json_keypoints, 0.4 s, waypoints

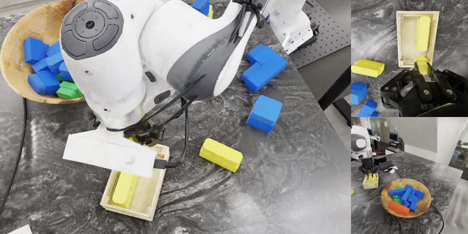R 602 247 114, -2 -1 -100, 76 -65 -1, 26. Camera 631 489 685, -21 -40 -89, -89 46 0
{"arm": {"points": [604.3, 248.3, 234.4, 584.5, 262.5, 114.7, 619.5, 232.3, 114.3]}}

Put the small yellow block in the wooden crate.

{"arm": {"points": [611.4, 248.0, 187.8, 603.5, 255.0, 67.9, 618.7, 241.8, 67.8]}}
